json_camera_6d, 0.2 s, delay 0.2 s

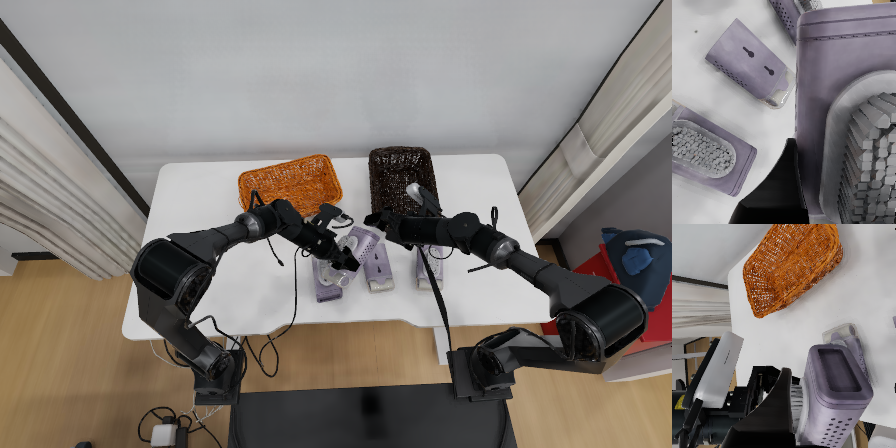R 103 8 863, -66 -4 75, 66 45 60, 75. L 23 84 883, 66 45 60, 54 27 -79, 71. Camera 1014, 1 -50 -87
{"right": {"position": [0.103, 0.008, 0.863], "rotation": [0.360, -0.894, 0.267, 0.660, 0.446, 0.604], "gripper": 0.075}, "left": {"position": [0.023, 0.084, 0.883], "rotation": [0.523, -0.850, 0.064, 0.542, 0.274, -0.795], "gripper": 0.071}}

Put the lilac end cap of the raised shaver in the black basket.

{"right": {"position": [0.088, 0.013, 0.885], "rotation": [0.350, -0.897, 0.271, 0.666, 0.441, 0.601], "gripper": 0.074}, "left": {"position": [0.023, 0.084, 0.883], "rotation": [0.523, -0.850, 0.064, 0.542, 0.274, -0.795], "gripper": 0.030}}
